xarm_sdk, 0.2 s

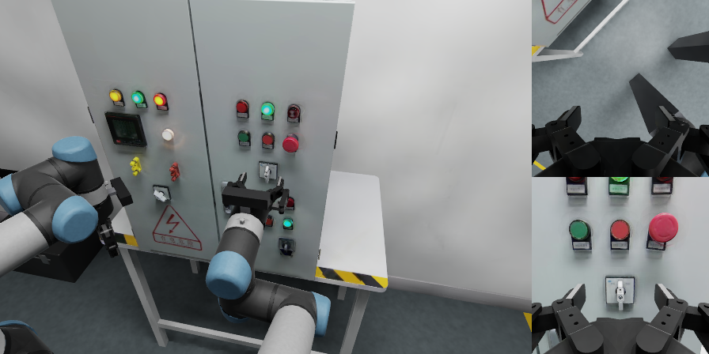R 443 -132 469, 100 1 1, 1 -100 -1, 79. L 319 252 291, -3 0 -100, -68 -74 2, 85. Camera -175 -277 965, 77 17 -61, 21 -98 -1
right.set_servo_cartesian([442.9, -132.3, 468.8, -44.2, -89.5, -135.4])
right.set_gripper_position(787)
left.set_servo_cartesian([319.5, 252.1, 291.0, 178.9, 1.6, -42.6])
left.set_gripper_position(849)

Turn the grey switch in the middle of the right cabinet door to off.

right.set_servo_cartesian([432.6, -132.9, 479.8, -45.1, -89.5, -134.5])
right.set_gripper_position(850)
